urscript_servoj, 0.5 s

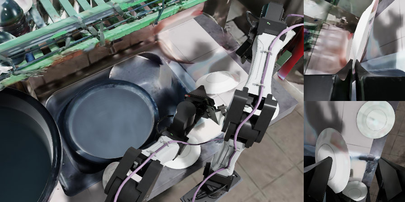R joints -57 95 99 -68 11 26, 187 -541 220, 8 -46 -88, -99 -9 -5, 83. L joints -69 136 91 44 5 63, 259 -391 141, 27 -96 -3, -44 -10 -89, 4. Camera -121 109 1017, 43 -32 -85, -59 -80 0
servoj([-0.9929, 1.6646, 1.7281, -1.1823, 0.1857, 0.4616]) # right
rq_move(10) # right
servoj([-1.1986, 2.3800, 1.5888, 0.7653, 0.0948, 1.1041]) # left
rq_move(243) # left

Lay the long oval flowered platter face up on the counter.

servoj([-1.1200, 1.8813, 2.1110, -1.4371, 0.1406, 0.3968]) # right
rq_move(9) # right
servoj([-1.0923, 2.2685, 1.7015, 0.5153, 0.2497, -0.1826]) # left
rq_move(255) # left
